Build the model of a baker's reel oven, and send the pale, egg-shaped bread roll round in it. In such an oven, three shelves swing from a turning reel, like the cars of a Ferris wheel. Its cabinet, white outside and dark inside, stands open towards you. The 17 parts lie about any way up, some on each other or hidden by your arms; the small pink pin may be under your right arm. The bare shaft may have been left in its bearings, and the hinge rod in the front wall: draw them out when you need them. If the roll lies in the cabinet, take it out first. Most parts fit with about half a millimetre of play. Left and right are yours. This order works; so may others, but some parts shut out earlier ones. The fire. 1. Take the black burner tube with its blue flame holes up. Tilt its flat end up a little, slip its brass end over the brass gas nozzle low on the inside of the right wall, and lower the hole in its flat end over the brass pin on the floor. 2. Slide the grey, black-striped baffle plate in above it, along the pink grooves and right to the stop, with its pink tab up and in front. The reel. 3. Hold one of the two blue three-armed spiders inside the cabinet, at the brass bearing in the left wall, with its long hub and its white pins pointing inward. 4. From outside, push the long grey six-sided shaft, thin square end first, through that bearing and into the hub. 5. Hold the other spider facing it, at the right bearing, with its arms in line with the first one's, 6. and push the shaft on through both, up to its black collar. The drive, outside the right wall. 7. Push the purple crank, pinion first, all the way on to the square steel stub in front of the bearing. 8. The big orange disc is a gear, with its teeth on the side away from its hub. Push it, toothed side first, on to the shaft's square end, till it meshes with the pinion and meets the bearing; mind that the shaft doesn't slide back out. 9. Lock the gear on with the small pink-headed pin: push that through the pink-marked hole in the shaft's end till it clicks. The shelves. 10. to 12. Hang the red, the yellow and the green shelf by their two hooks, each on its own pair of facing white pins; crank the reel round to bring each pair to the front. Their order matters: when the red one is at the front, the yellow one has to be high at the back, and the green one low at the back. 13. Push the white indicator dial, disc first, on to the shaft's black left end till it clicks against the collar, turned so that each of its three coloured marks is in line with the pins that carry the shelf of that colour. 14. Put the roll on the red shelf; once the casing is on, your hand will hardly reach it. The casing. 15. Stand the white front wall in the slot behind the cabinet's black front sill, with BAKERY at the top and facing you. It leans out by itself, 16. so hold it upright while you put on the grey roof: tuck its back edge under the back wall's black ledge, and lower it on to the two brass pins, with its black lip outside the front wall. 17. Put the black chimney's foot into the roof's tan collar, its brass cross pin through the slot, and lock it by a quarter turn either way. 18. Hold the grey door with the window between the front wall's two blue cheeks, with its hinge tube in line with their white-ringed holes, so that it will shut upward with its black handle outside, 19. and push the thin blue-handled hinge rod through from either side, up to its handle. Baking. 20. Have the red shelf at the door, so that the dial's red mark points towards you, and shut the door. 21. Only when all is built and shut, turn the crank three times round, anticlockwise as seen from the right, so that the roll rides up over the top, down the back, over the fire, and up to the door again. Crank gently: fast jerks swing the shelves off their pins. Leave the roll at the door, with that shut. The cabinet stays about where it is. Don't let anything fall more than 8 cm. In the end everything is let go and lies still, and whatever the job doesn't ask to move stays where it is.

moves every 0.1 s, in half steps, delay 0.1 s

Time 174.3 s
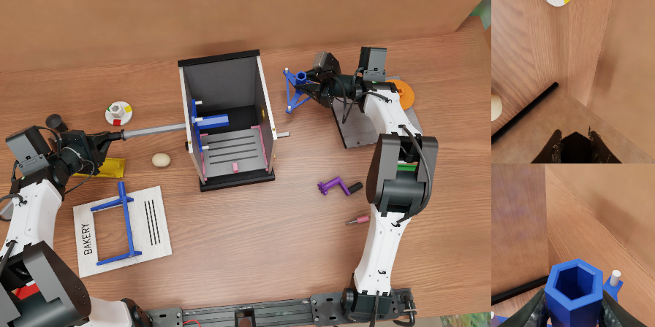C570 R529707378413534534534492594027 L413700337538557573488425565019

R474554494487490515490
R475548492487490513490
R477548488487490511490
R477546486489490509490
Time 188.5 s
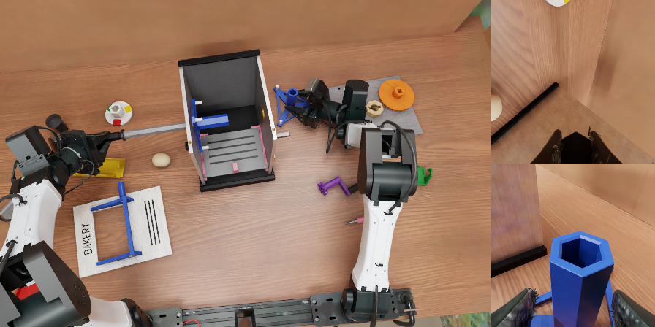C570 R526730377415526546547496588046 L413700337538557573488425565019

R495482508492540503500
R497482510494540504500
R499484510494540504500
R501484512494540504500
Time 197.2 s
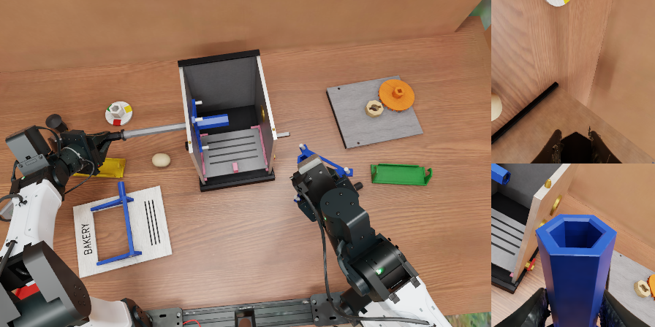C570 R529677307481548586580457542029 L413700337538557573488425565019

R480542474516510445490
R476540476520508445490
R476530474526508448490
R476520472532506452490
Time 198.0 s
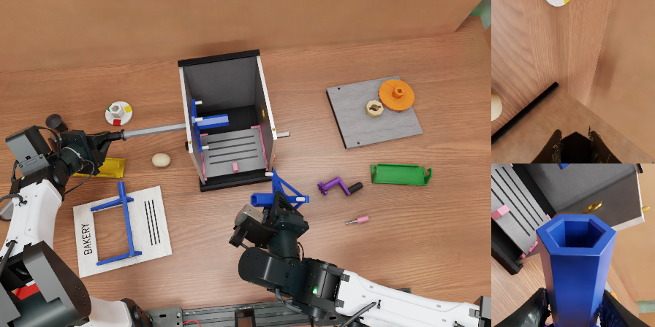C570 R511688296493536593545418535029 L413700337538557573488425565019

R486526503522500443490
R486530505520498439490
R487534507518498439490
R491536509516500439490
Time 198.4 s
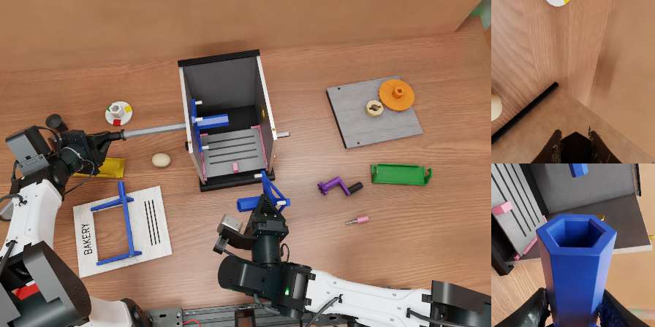C570 R505693296497528596524407527029 L413700337538557573488425565019

R498532522514504447490
R504528534511506453490
R512520553507510462490
R521518568504512466490
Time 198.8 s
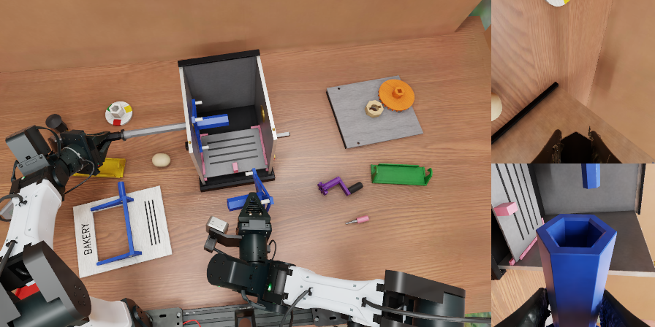C570 R500697299500521598509403521029 L413700337538557573488425565019

R521516570500510472490
R517520565496506472490
R510518561496502476490
R502512558495500482490
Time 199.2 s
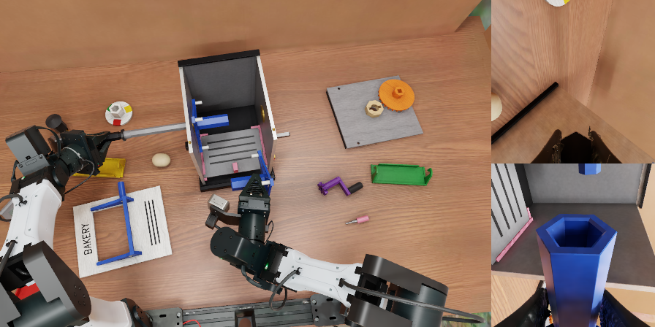C570 R502698310508519598504402518029 L413700337538557573488425565019

R497508538495498484490
R493502538497496490490
R489494539
R493496542
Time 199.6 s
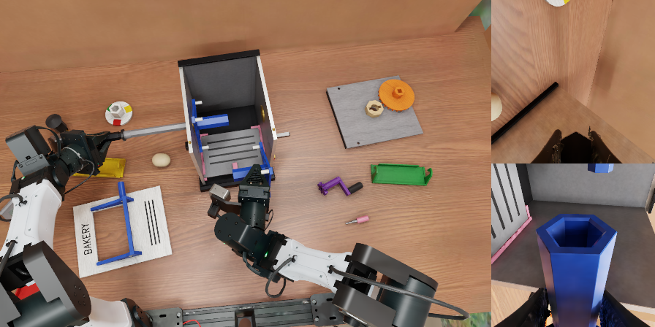C570 R503700316509520598499402520029 L413700337538557573488425565019

R492498529
R494498526
R494496526
R496494530
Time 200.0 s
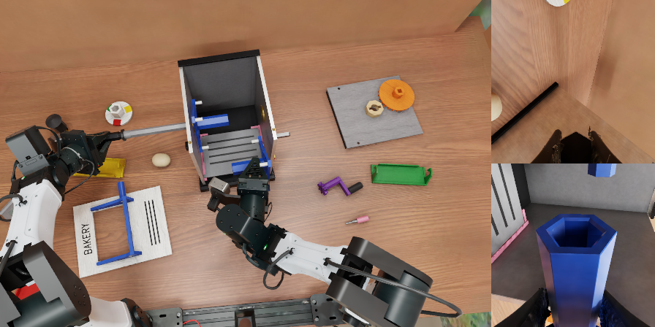C570 R502700320509520598497402521029 L413700337538557573488425565019

R494494530
R494496524
R496496522
R496496522
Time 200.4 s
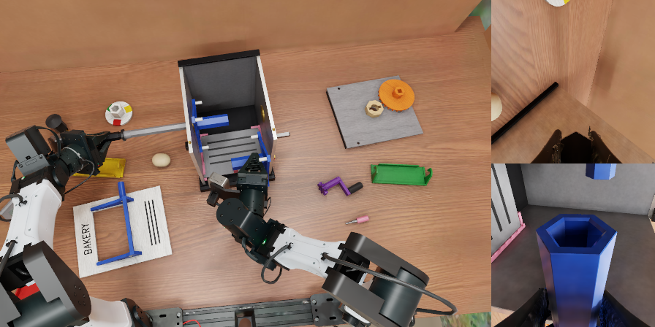C570 R502700322508520598497402521029 L413700337538557573488425565019

R497494520
R497494516
R497494514
R499496514
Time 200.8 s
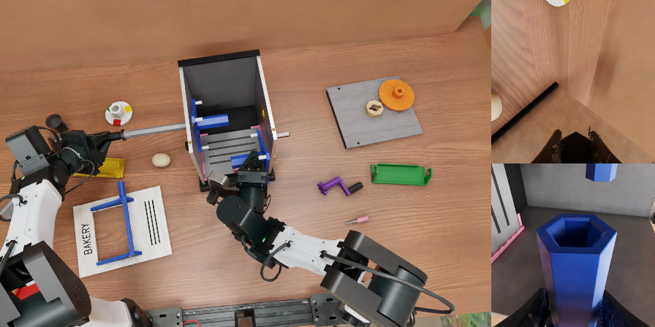C570 R502700324508521598497402521029 L413700337538557573488425565019

R499496514
R499496512
R499494512
R499494512
R499494512
R499494512
R499494512
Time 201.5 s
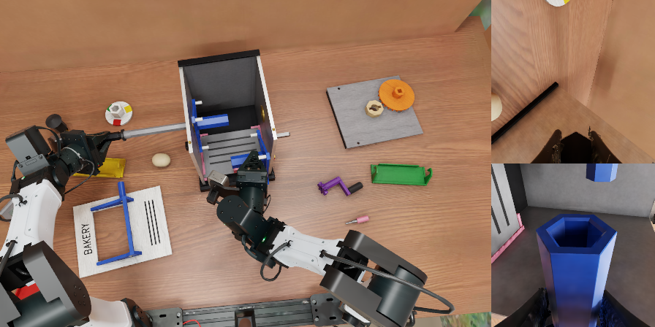C570 R502700324508521598497402521029 L413700337538557573488425565019

R499496510
R500500506
hold
hold
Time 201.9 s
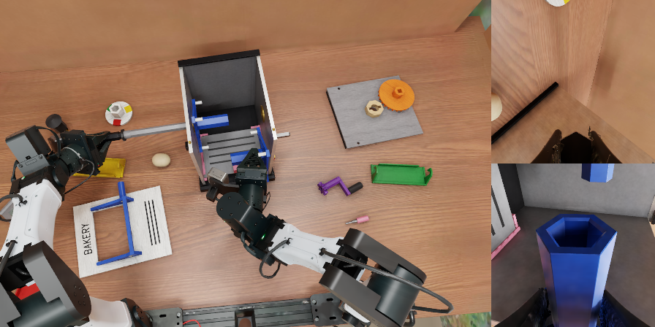C570 R502699325509520598497402521029 L413700337538557573488425565019

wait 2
R500500504
R499500508
R499500518
R498500526
R498500534
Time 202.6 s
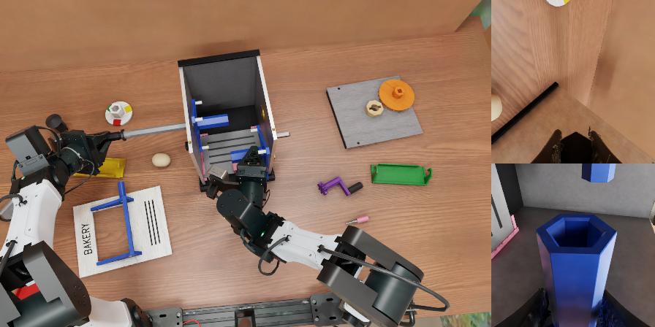C570 R502699327509520597497402521029 L413700337538557573488425565019

R497502540500500498490
R495502540
R495502538
R496500532
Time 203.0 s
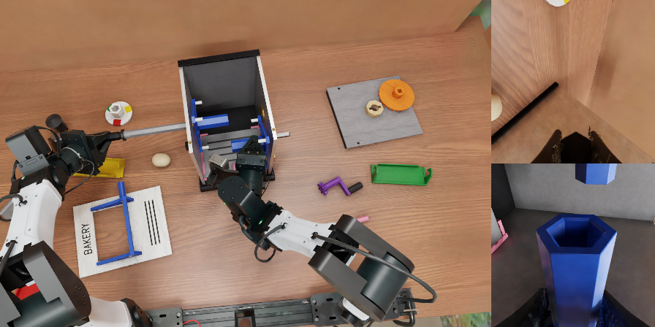C570 R502700334511520597497402520029 L413700337538557573488425565019

R494500530
R493500518
R495500516
R495500516
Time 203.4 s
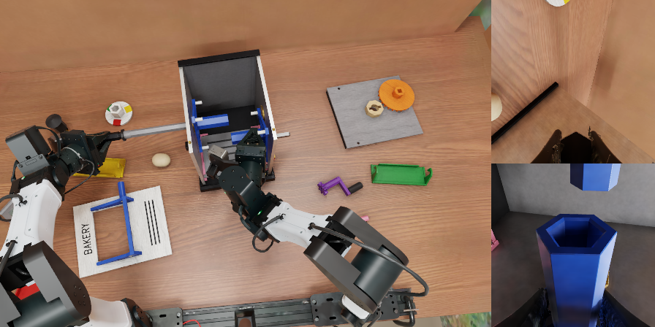C570 R501700339510520597496402521029 L413700337538557573488425565019

R497500516
R497500514
R497500514
R497500512
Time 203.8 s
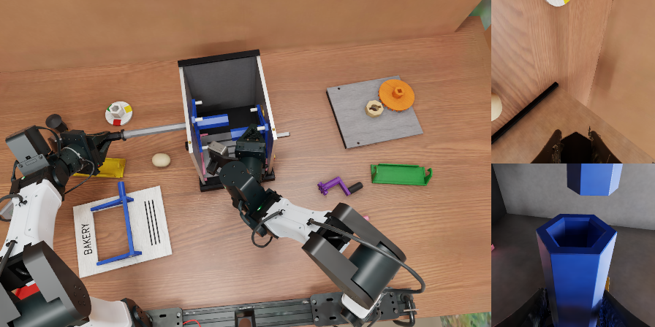C570 R501700341510520597496402521029 L413700337538557573488425565019

R497500512
R497500510
R497500510
R499500508
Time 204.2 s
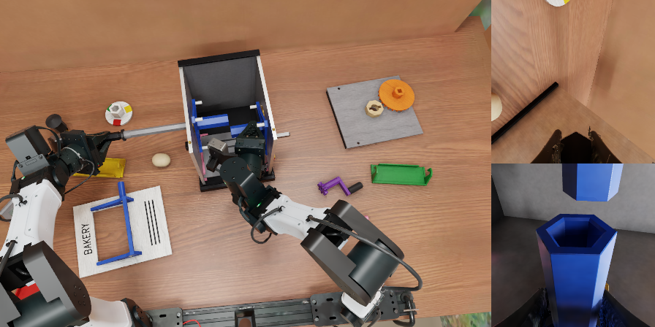C570 R501700343510520597496402521029 L413700337538557573488425565019

R500500504
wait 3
R500500504
R500500506
R499500510
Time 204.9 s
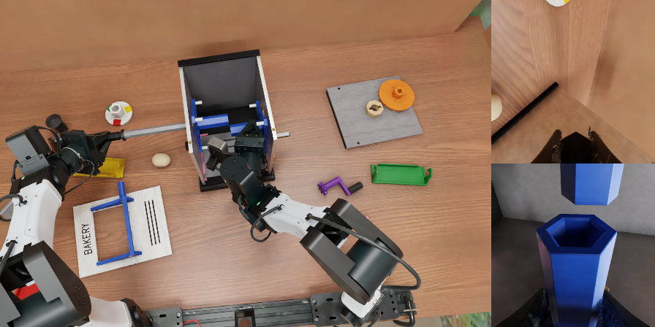C570 R501700344510520597496402521029 L413700337538557573488425565019

R497500512
R497500514
R499500516
R497500516
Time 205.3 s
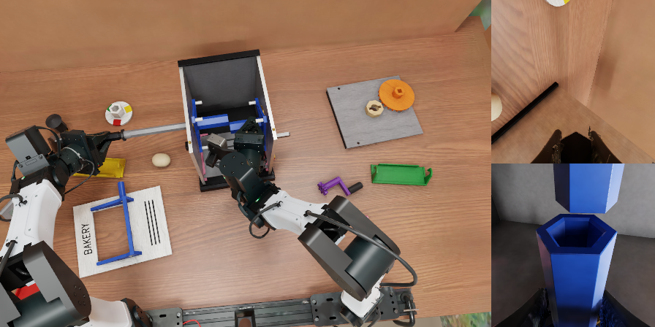C570 R500700346510520597497402521029 L413700337538557573488425565019

R497500516
R497500514
R497502514
R497504514
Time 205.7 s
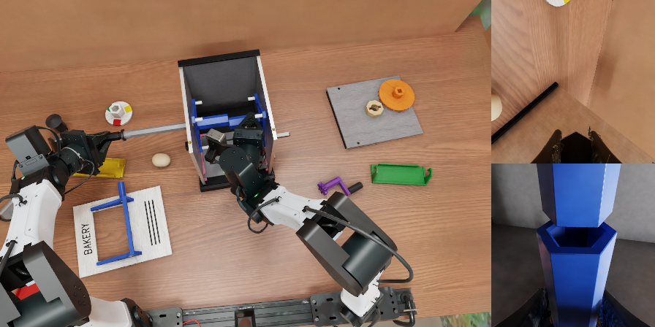C570 R500699349510520598497402520029 L413700337538557573488425565019

R497504514
R497504510
R497504508
R500504504
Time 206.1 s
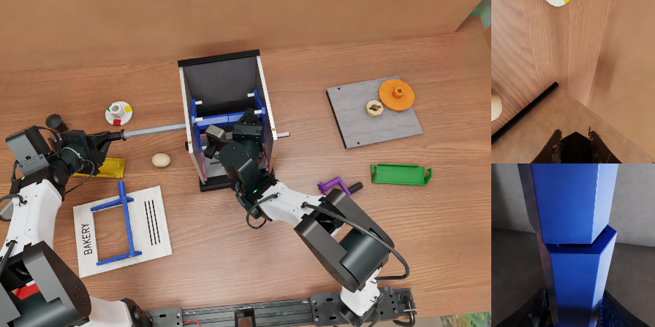C570 R500699351510519598497402520029 L413700337538557573488425565019

R500506502
R500506500
R500506500
R500506500
R500506500
R500506500
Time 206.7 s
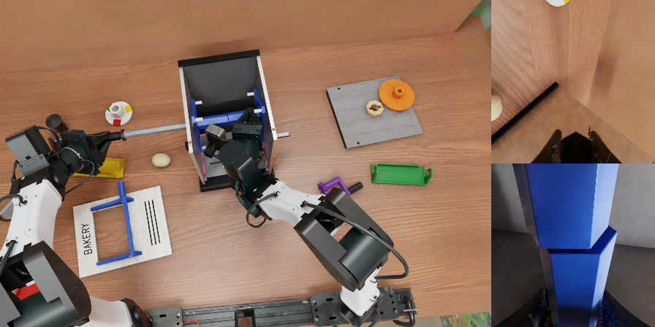C570 R499699351510520598497402520029 L413700337538557573488425565019

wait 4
L506500502
L510500503
L516500505
L524500506
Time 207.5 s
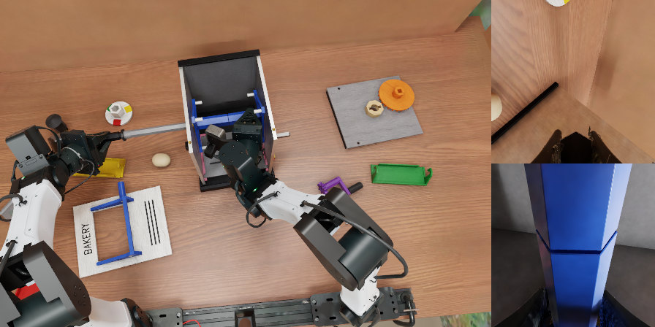C570 R499700351510520597496402521029 L413700337538557573488425565019

L532500504498500498500
L532502500
L536502499
L542500501498500498500
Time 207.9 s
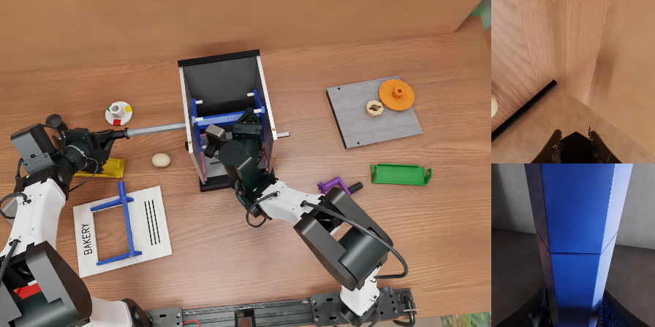C570 R499700351510520597497402521029 L416700338538556573489424564019

L544500499
L540498499498502496500
L542498499
L544500499
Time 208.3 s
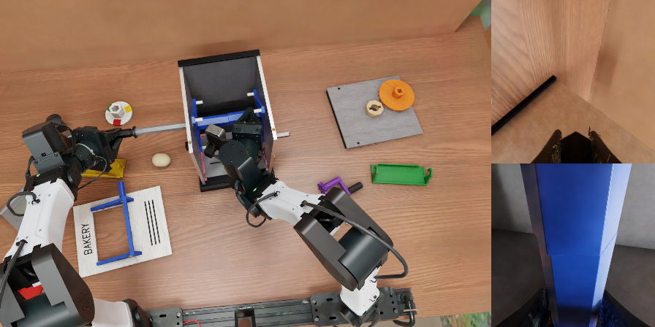C570 R499700352510520597497402521029 L420700339538557573489424564019

L548500499
L550500500
L554500500
L554500500498502494500
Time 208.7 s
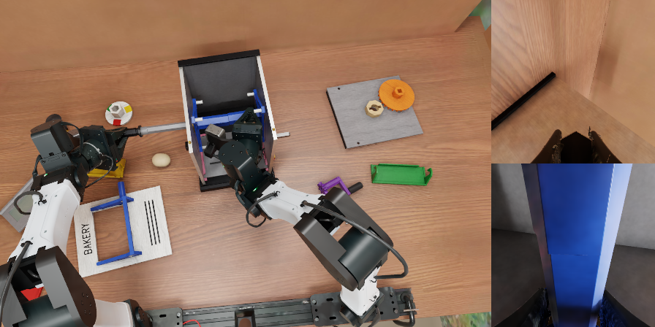C570 R499700352510520597497402521029 L424700339538557573489424564019

L556500500498502494500
L558500500498504494500
L558500500498504494500
L558500502498504494500
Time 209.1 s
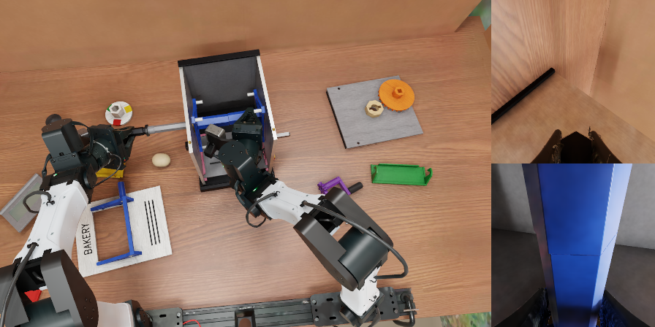C570 R499699351510520597497402521029 L428700340536557574489424564019

L566500503499506492500
L572500505499508492500
L566498503499508490500
L564498503501508490500
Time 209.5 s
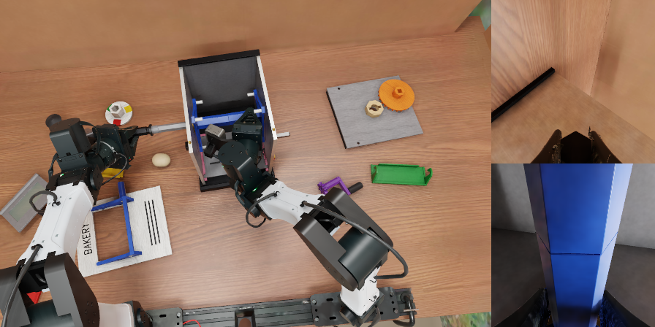C570 R499699351510520597496402520029 L430700340534558574489424565019

L566498503501510490500
L566498503501510490500
L562498503499510490500
L562498503499510490500
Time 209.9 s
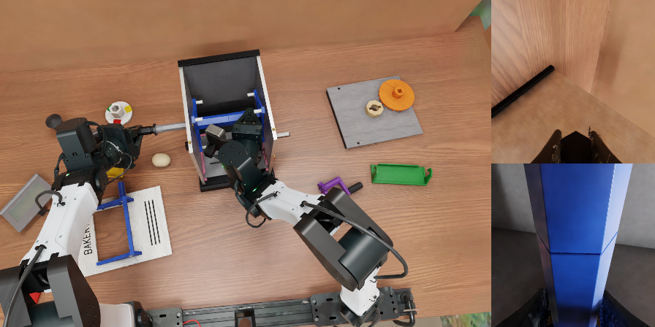C570 R499699351510520597496402520029 L432700340533558574489424564019

L564498503501512488500
L562498503501512488500
L562500503501512488500
L562498503499512488500
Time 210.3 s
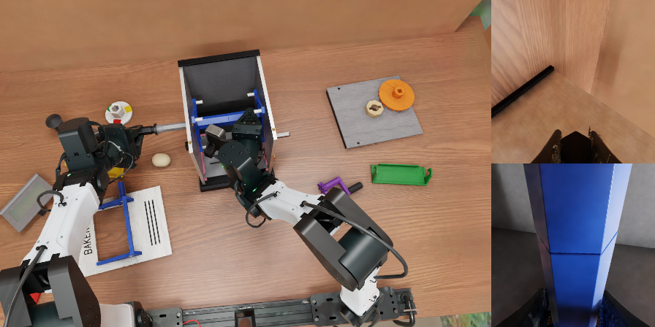C570 R499699351510520597497402520029 L433700340532558574489424564019

L562498503499512488500
L562498503501512488500
L562498503501514488500
L562498503499514488500
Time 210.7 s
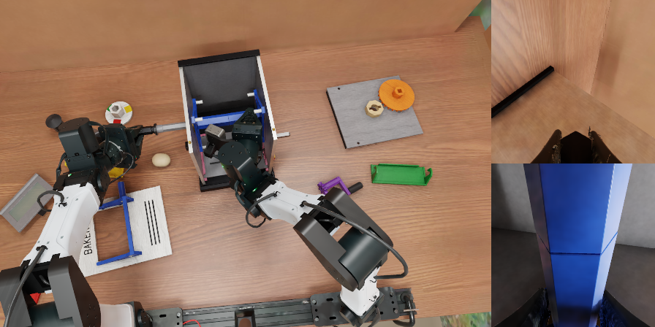C570 R499699351510520597497402520029 L433700340532558575488424564019

L562498503499514488500
L562498503501514488500
R502498496500500500504 L558498502501514488500
R503494492 L554498500499514488500
R503494492 L544498499499514488500
R503494492 L536498499501514488500
R502494494 L534498498501514488500
R502494494 L530498496501514488500
R502494494 L538498499501514488500
R502494494 L546498499501514488500
R502494494 L546498499501514488500
R502494494 L550498500501514488500
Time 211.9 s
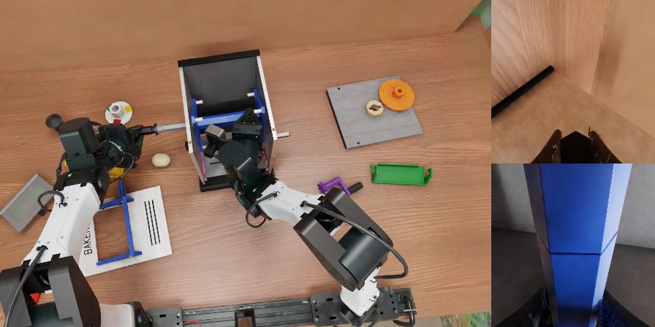C570 R499700351510520597496402521029 L433700341532558575489424564019

R504494496 L550500500499512488500
R504494496 L550500500499510488500
R504494496 L544500499499510488500
R504494496 L546500501499510488500
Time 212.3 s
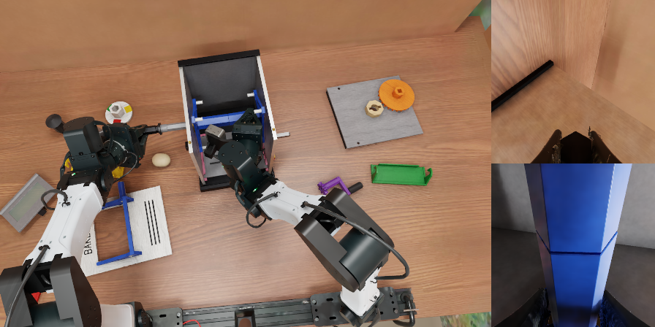C570 R499699351510521597496402521029 L435700341533558574489424564019

R504494496 L550500502499510490500
R504494496 L550500502499510490500
R504494496 L550500502499510490500
R504494496 L548500501501512490500
R504494496 L548500501501512490500
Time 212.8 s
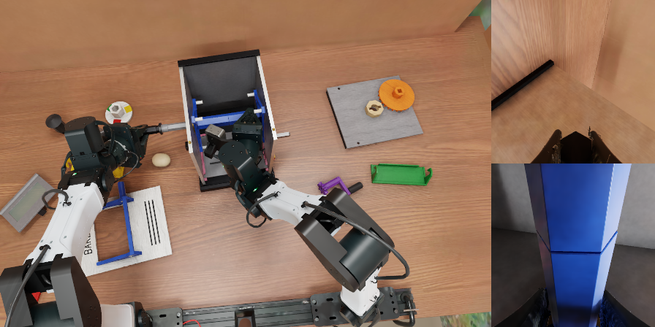C570 R499699351510521597496402521029 L436700341533558574489425565019

R504494496 L548500499501512490500
R504494496 L546500499501512490500
R504494496 L546500499501512490500
R504494496 L546500499501512490500
R504498498502502500514 L542500501501510490500
R504500502500502500514 L538500501501510490500
R502498502502502500509 L532500502501510490500
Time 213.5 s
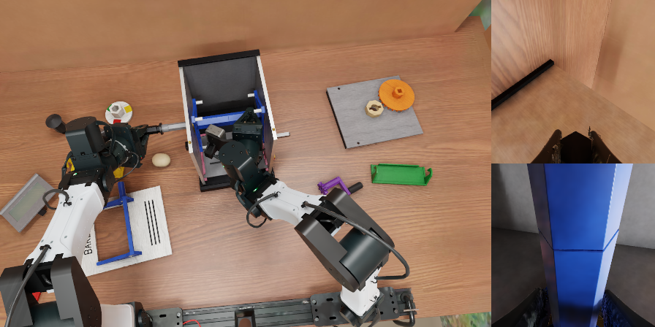C570 R500700351510521597496402521037 L436700341533558574488425565019

R502496502 L526502504501508492500
R502494502 L534502504501510492500
R502494502 L542500503501510490500
R500496502 L552500504501510490500
R500496502 L560500504501512490500
R502494502 L568500505501512490500
R502494502 L576500508501512490500
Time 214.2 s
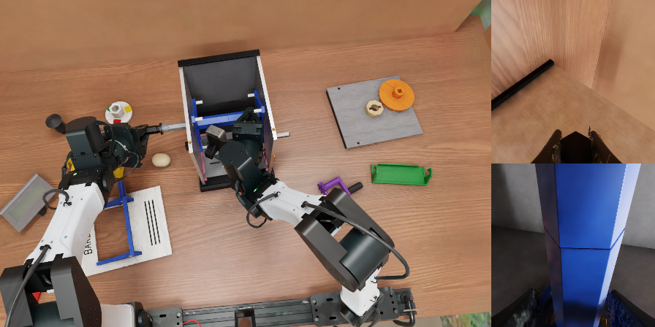C570 R500700351510521597496402522041 L436700341533558574488425565019

R502496502 L576500506501512490500
R500494502 L582500508501514488500
R500494502 L588500508501516486500
R502494502 L594498509501516484500
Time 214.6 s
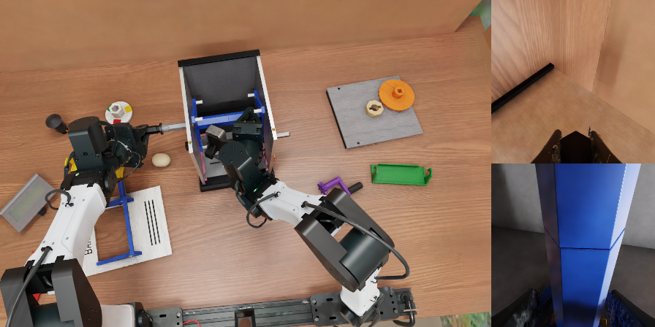C570 R500700351510521597496402522041 L436700341530559575488425565019

R502494502 L594500509501518484500
R502496502 L598498509501520482500
R502496502 L604498510501522482500
R502494502 L604498510501522480500
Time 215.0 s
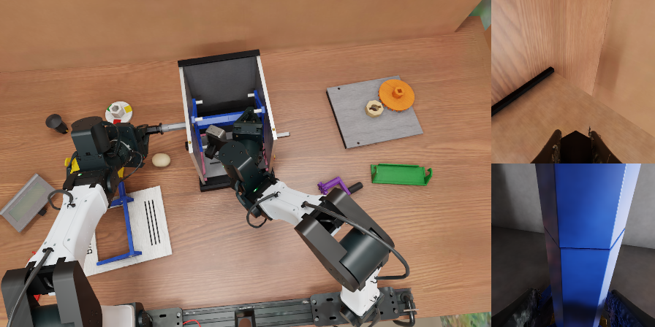C570 R500700351510521597496402522041 L436700341526560575488425565019

R500496502 L602498509501524480500
R500494502 L604498508502526478500
R502496502 L604498508502526478500
R502496502 L604498508502526478500
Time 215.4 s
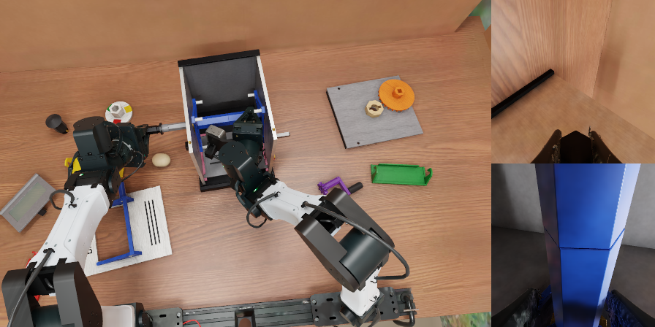C570 R500700351510521597496402522041 L436700341525561575488425565019

R502496502 L604498508502526478500
R502496502 L604498508502526478500
R502494502 L604498508502528476500
L604498508502528476500
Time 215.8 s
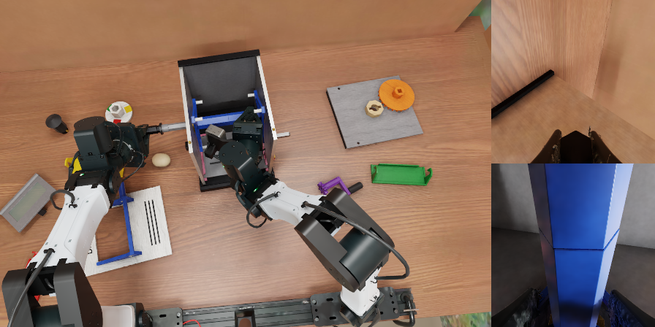C570 R500699351509521597496402521041 L436700341524561576488425565019

L604498508502528476500
L604498508502528476500
L584496502504528476500
L565494495506530476500
L541492491506528478500
L519490485508528478500
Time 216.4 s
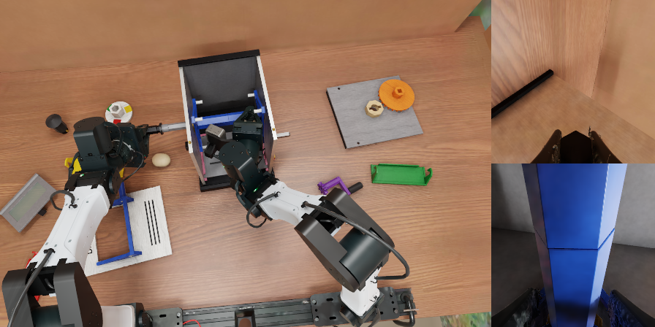C570 R500699351510520597497402520041 L436700341525560576488424564019

L523496488505526480500
L527506490505522484500
L527522494501516488500
L524538496495514488500
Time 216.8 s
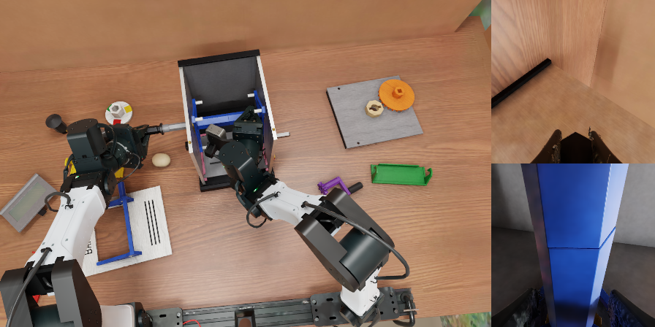C570 R500699351510520597497402520041 L437700341533556576489423562019

L520524501497512490500
L517510509501510492500
L513494509502508494500
L513480509500506496500
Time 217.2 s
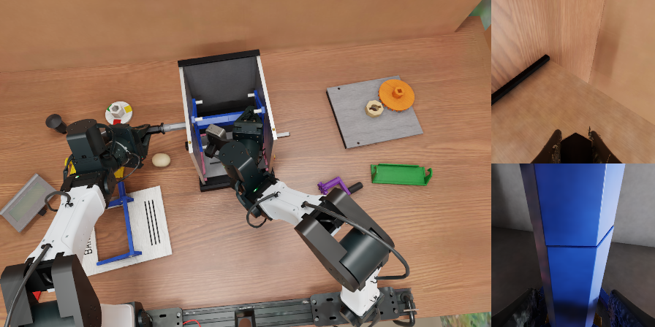C570 R500699351510520597497402520041 L437700341536555576489422562019

L514472505500506496500
L514464505500506496500
L514472505502506496500
L514478507504506496500
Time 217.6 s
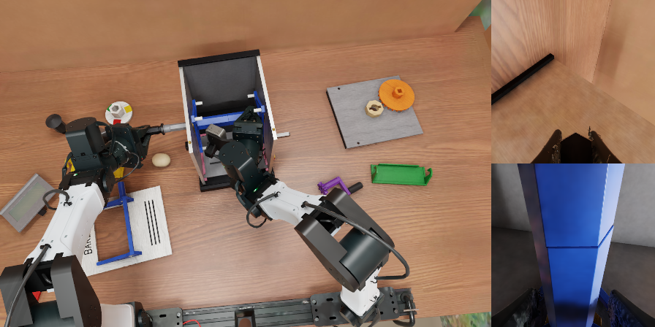C570 R500699351510520597497402520041 L437700341536557573488425565019

L514484505504506496500
L512490505504508496500
L512496505502506496500
L512500503500506496500
L512500503500506494500
L512500503500506496500
L512500503500506496500
L512498503502506496500
L512500503500506496500
L512500503500506494500
L512498503500506496500
L512498503500506496500
L512498503502506496500
L512498503502506496500
L512500503500506496500
L512500503500506494500
L512498503500506496500
L512500503500506496500
L512498503502506496500
L512498503500506496500
L512500503500506496500
L512498503500506496500
L512500503500506496500
L512498503502506494500
L512498503500506496500
L512500503500506496500
L512500503502506496500
L512500503500506496500
L512500503500506496500
L514498503502508494500
L516496503502508494500
L522496504502508494500
L530494504502510494500
L534494504502508494500
L540496507502506496500
L542498507502506494500
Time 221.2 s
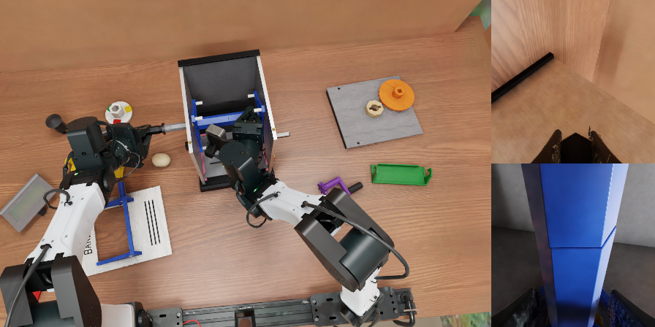C570 R500699351510520597496402520041 L438700341536557574488424564019

L540500505500506494500
L536502503500506494500
L536502505500506494500
L534502502500506494500
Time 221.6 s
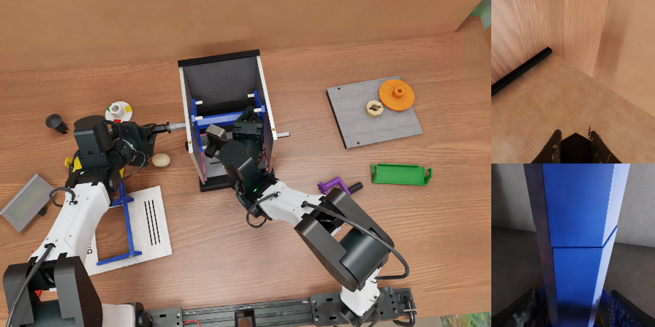C570 R500699351510520597496402520041 L441700341536557574489424564019

L530502502500506494500
L526502502500506494500
L524502500498506494500
L524502500498506494500
